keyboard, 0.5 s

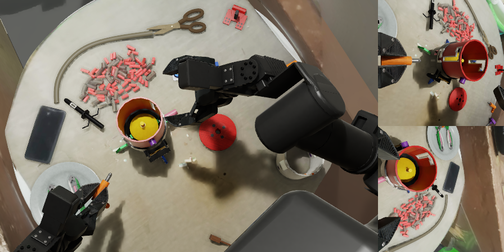R -48 796 246, -71 71 5, -4 -11 99, 91. L -192 851 45, 31 77 56, 87 0 -48, 16. Camera 1005, 0 98 22, 100 0 0

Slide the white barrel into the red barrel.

R> d46 f28 s28 e12 j3 z17 L> x16
